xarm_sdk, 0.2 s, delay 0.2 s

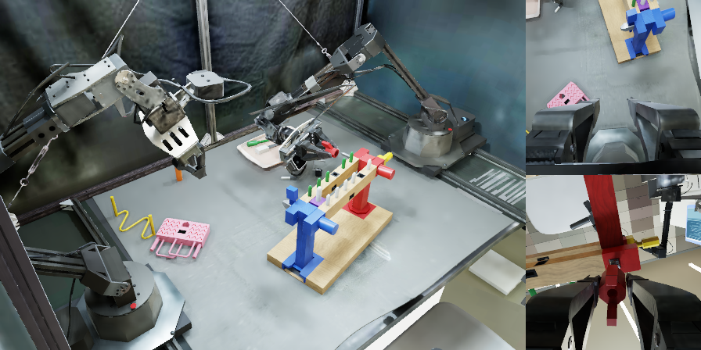R 35 -102 147, -98 -19 0, 18 -96 20, 22. L -11 295 304, -3 -46 -89, -100 9 -1, 29. Camera -573 586 755, 63 -49 -60, -62 -79 0
right.set_servo_cartesian([35.1, -102.0, 147.2, 88.6, 78.6, -80.5])
right.set_gripper_position(292)
left.set_servo_cartesian([-11.5, 295.2, 303.6, -179.3, -27.2, -95.7])
left.set_gripper_position(393)

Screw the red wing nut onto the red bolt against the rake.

right.set_servo_cartesian([34.7, -101.7, 152.1, 91.9, 79.6, -77.3])
right.set_gripper_position(5)
left.set_servo_cartesian([-11.4, 295.4, 303.8, -179.3, -27.3, -95.8])
left.set_gripper_position(391)
